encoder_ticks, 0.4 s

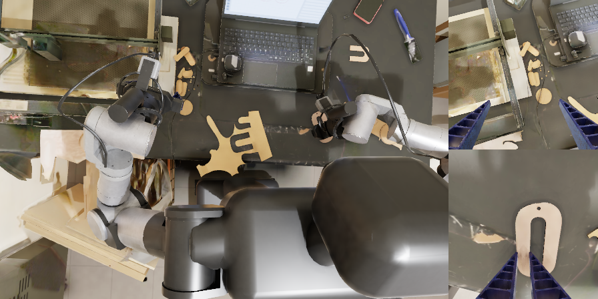R joints -43 -67 67 -120 -57 73 -44, 232 -243 14, 0 0 -100, 36 -93 0, 18. L joints -3 39 26 -139 54 101 87, 340 318 213, 54 -15 -83, -29 -96 -1, 103. Camera 159 202 992, 1 -9 -100, 0 -100 9
1553,1290,2815,685,1395,2878,1544,18,2016,2492,2339,469,2661,3202,3040,103

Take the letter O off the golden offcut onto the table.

1555,1290,2816,687,1397,2874,1542,31,2016,2492,2339,469,2661,3202,3040,103
